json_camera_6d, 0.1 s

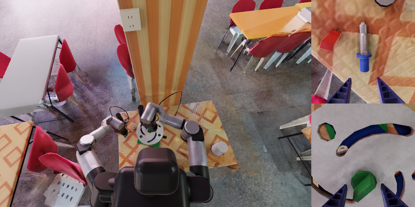R -44 203 1088, 1 46 89, 89 41 -22, 47. L -289 281 1273, 7 47 88, 89 38 -27, 37. Camera 1314, -2 -48 -88
{"right": {"position": [-0.044, 0.203, 1.088], "rotation": [0.461, -0.788, 0.409, 0.887, 0.406, -0.218], "gripper": 0.047}, "left": {"position": [-0.289, 0.281, 1.273], "rotation": [0.458, -0.797, 0.394, 0.886, 0.375, -0.271], "gripper": 0.037}}

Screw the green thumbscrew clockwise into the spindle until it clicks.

{"right": {"position": [-0.045, 0.203, 1.087], "rotation": [0.051, -0.885, 0.463, 0.999, 0.044, -0.027], "gripper": 0.048}, "left": {"position": [-0.288, 0.281, 1.273], "rotation": [0.457, -0.798, 0.393, 0.887, 0.374, -0.271], "gripper": 0.038}}
